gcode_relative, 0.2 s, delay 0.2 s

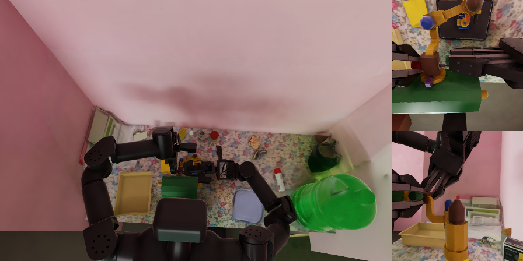R 352 -3 242, -3 100 -1, 4 0 -100, 17. L 341 81 245, -50 -11 -86, -86 -2 50, 16. Camera 65 -43 1399, 40 2 -92, 6 -100 1

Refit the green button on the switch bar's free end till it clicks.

T1 G91 G1 X-2.8 Y-0.3 Z-0.4 A0.1 B0.1 C0.1 S0.0
T2 G91 G1 X-0.6 Y0.0 Z-0.1 A0.1 B0.1 C0.1 S0.0
